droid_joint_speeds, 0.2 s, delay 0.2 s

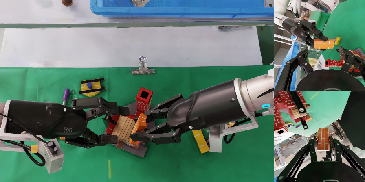R joints 104 -59 -62 45 -58 -91 -143, 386 11 247, -14 80 -58, -87 18 46, 44. L joints -97 47 83 -37 23 90 84, 388 42 258, 1 -95 -31, -46 27 -85, 92. Camera 249 10 891, 33 1 -94, 2 -100 0

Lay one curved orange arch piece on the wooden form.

[0.00, 0.00, 0.00, 0.00, 0.00, 0.00, 0.00, 0.69, 0.03, 0.01, 0.00, -0.13, 0.00, -0.14, -0.03, 0.06]
